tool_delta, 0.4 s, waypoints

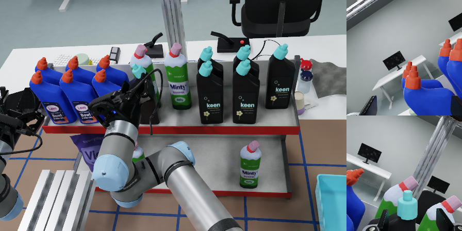R -185 616 686, 11 0 99, 90 -43 -10, 62. L -513 633 680, 11 0 99, 85 52 -9, 87. Camera 1196, -10 74 66, 99 13 0

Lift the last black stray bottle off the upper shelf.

R499499555500500500455 L500500500500500500501
